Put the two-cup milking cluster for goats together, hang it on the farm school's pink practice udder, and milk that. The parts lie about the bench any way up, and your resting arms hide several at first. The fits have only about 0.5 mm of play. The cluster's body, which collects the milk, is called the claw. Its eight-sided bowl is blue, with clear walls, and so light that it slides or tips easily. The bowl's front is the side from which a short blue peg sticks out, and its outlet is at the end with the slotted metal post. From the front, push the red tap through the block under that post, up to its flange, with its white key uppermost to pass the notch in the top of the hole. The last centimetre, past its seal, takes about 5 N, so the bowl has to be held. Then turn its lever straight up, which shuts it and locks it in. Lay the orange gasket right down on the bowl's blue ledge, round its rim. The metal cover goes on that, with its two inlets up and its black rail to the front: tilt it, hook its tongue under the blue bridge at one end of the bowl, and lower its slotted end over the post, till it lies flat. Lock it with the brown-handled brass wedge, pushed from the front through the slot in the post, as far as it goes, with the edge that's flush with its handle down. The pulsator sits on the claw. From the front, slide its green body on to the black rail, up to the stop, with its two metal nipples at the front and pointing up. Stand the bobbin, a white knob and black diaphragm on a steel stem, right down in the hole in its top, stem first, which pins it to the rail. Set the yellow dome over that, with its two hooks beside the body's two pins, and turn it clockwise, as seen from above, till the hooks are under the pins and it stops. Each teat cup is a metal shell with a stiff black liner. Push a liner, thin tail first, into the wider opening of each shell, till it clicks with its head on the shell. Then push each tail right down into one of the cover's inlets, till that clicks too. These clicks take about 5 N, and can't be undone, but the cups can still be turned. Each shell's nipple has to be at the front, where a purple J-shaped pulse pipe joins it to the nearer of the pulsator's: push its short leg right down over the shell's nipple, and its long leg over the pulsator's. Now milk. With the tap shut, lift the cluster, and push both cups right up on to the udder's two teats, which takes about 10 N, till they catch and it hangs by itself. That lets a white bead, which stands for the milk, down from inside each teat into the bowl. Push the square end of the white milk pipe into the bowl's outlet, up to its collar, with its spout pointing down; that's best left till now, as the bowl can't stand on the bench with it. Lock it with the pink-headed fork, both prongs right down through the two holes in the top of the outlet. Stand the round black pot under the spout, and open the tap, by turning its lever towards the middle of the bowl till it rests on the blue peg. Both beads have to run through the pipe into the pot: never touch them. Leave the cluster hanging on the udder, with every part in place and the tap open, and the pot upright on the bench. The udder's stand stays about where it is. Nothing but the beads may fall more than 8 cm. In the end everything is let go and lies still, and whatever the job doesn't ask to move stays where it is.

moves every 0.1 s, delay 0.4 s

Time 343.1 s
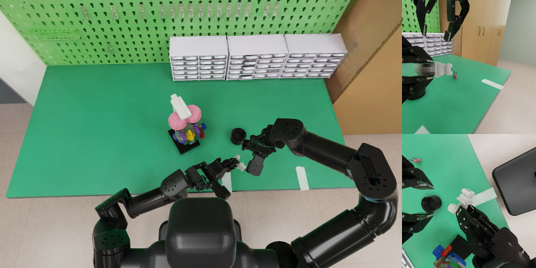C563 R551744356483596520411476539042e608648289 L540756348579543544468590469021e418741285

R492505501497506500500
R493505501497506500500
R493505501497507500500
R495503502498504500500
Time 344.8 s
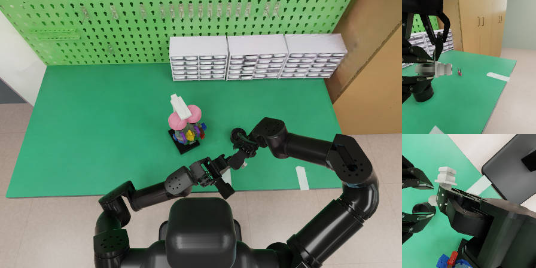C563 R544753358488598515423481561042e601651298 L540754350574550546458587474021e421738291

R500507501
R500504500500500500467
R500502501500500500467
R501501501500500500476
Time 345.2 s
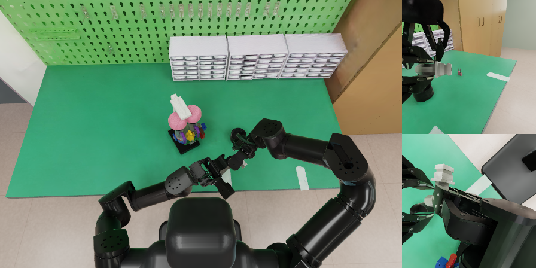C563 R543757359488598515423481561042e600652300 L540754350574550546458587474021e421738291

R501500501501500500489
R501500501501500500489
R501500500500500500489
R501500500
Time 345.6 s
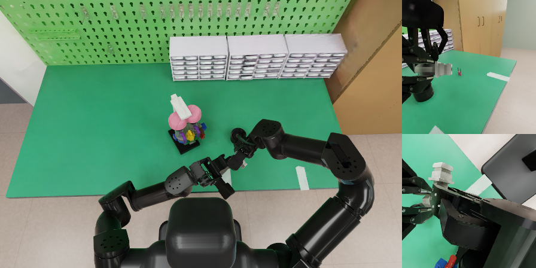C563 R543758359488598515423481561021e600653300 L540754350574550546458587474021e421738291

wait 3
L500499500500500500514
L500499500500500500514
L500500500500500500511
hold
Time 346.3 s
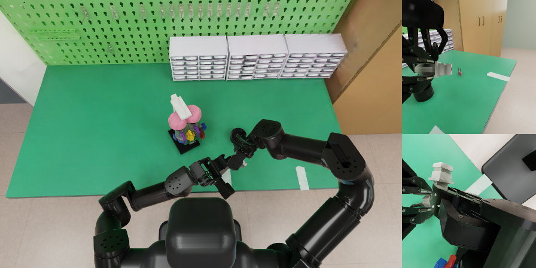C563 R543758359488598515423481561021e600653300 L540755350573550546458587474021e421738291

hold
hold
hold
L489493494
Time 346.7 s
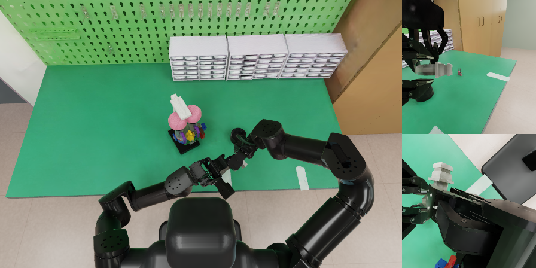C563 R544758359488598515423481561021e600653300 L540754350574550546458587474033e420738290

L478485487
L480488489
L477490495498499498500
L469490499496497497500
L466490503496497498500
R497504507500505505490 L468491504495497497500
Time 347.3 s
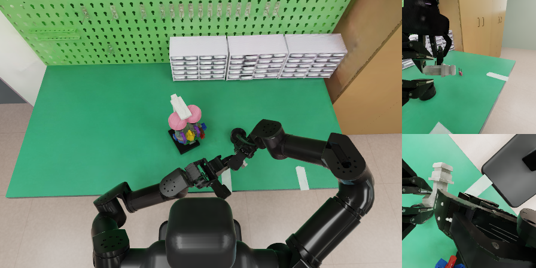C563 R544758359488598515423481561021e600653300 L536751347574550546457587474033e416737289

R495509514500511509490 L466491508495496496500
R498510510499509507490 L475494506497497497500
R497511509499509507490 L474495506496497498500
R494511514499512510490 L470493506494497496500
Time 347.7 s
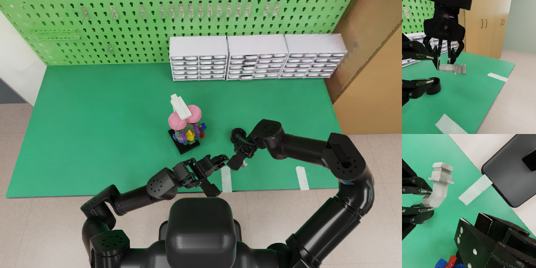C563 R543758360487598516424480562021e600654300 L524747346574550545461586468033e407735285

R497510510499509508490 L474494508497497497500
R498511510499509508490 L474495507497496497500
R495511513499512510490 L470495506494496496500
R497510509499509507490 L475496507496497498500
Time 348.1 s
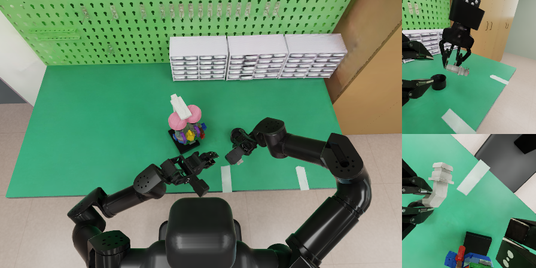C563 R541761365478596518437472572021e601658302 L513744348575549544467586460033e399732281

R497511509499509508490 L474496509496496497500
R495511514499512511490 L470496509493496495500
R498511510499509508490 L473499509495496498500
R497512509499508507490 L474500510495495497511
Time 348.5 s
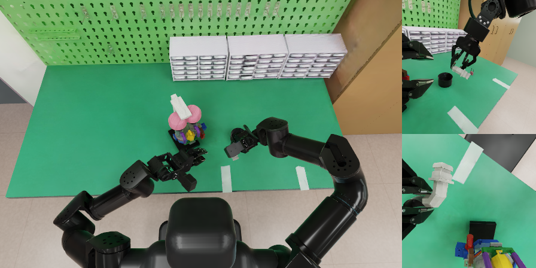C563 R539764370469593521451466580021e602663303 L503742351575548545474584453033e391727276

R495511513499512510490 L470500510492495494511
R497510509499509507490 L474501510494496497508
R497512509499509508490 L474502512494495497514
R495512515499513511490 L472502512491494494512e494497490
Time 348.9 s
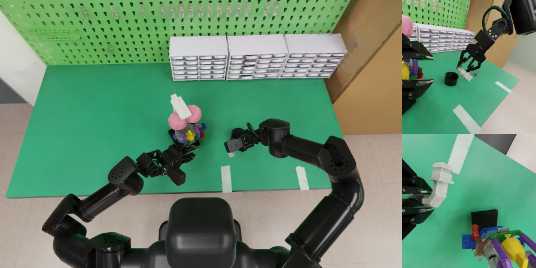C563 R538767375461589525467461586021e602669304 L493740354576548545481582446035e386723272

R496516516499514512490 L467505516490493494518e494497489
R495517516499514512490e499528501 L469506514490493493512
R493517515498514513490 L472508515490493494507
R493517515498515513490 L475510515490493494500
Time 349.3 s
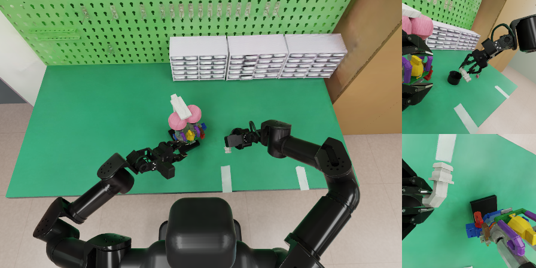C563 R536770381454583531485458590021e602674305 L483740357577546544490577436050e382720269

R495518515498514512490 L479511515490493493509
R492516515499513513490 L481513515490493493508
R493517516499514513490 L484515514489494493511
R493518515498514512490 L487515514489494493507
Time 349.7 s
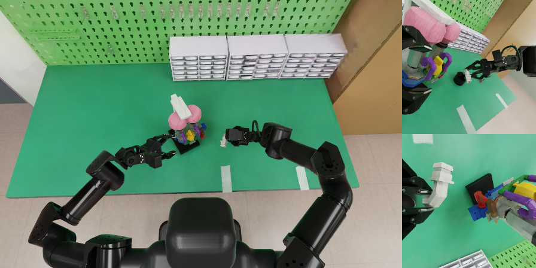C563 R534774389447574541512459590021e601684305 L471742363577545545504567426064e381719266

R492517515498514512490 L490516515490493493505
R491517515499514512490 L492517516490493493500
R492517515499514512490 L497520515490493493500
R491518514498514513490 L501522515490494493500
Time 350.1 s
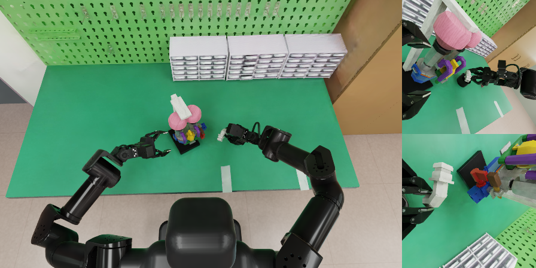C563 R532779397444565552538464586021e598693306 L464747369578544545518554418075e382721266

R492517515498514513490 L507525514490494493500
R491518515499514513490 L509527515490493493500
R491517513499513511490 L512527514490494493500
R492516510498511510490 L512524512491495494500
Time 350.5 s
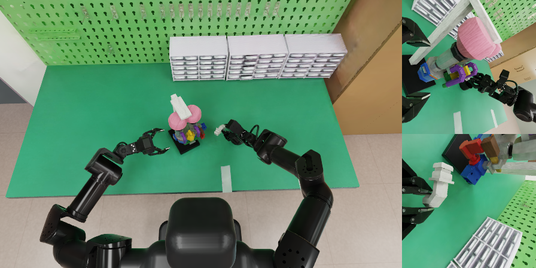C563 R529783405445556563560474576021e593703307 L461754375578542547531539413078e386726268

R493512508499508508490 L511519510494496495500
R494510507499507506490 L509515508495497496500
R494508505499505505490 L507513506496498497500
R495506504500504505490 L506510505497498498500
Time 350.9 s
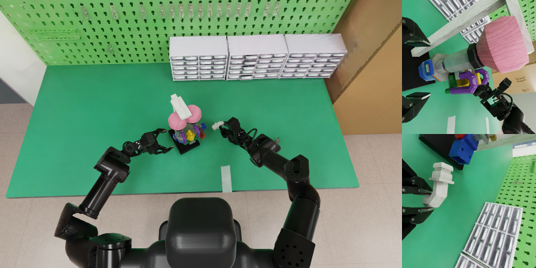C563 R527788412450547572577487562021e585713307 L465765380578541548542523412078e393732272

R496506502500504504490 L505508504497498498500
R496506501499503503490 L504506503498499498500
R496504502499502502490 L504506503498499499500
R497504502499503502490 L504506503498499499500
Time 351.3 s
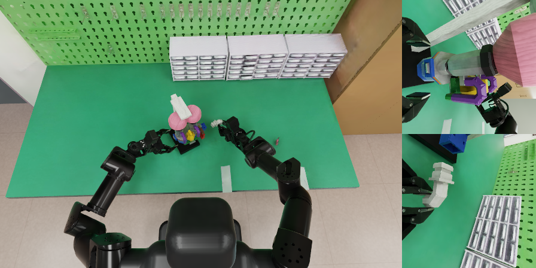C563 R526790416453543577583494555021e579718307 L468771383578541548546515413078e399736275

R496504502500503503490 L504506503498499499500
R497504501500502502490 L503505503
R497504499 L502502501
R498502499
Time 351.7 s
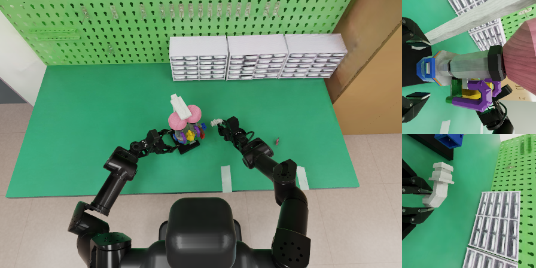C563 R526792417455542579586497551021e576720306 L469774384578541548548511413078e401737276

R498502499
R499502499
R498502499
hold
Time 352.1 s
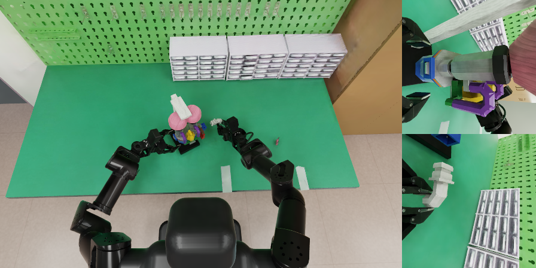C563 R525792418456541580587499549021e574721306 L470775385578541548549510413078e402737277

hold
hold
hold
R496500497 L507505505499500500500
R494500495499500501490 L513508509498500501500
